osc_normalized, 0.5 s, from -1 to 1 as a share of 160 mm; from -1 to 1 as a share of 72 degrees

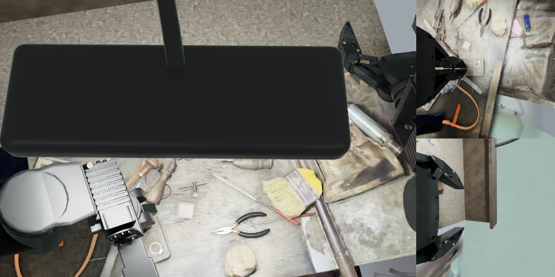R 582 -231 226, 95 12 -27, 13 -99 1, 108. L 265 168 47, 1 0 -100, -38 93 -1, 5. Camera 135 42 894, 33 0 -94, 1 -100 0

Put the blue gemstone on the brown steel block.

[0.000, 0.000, 0.000, 0.000, 0.000, 0.000, -1.00, 0.007, 0.003, -0.061, 0.000, 0.000, 0.000, 0.99]
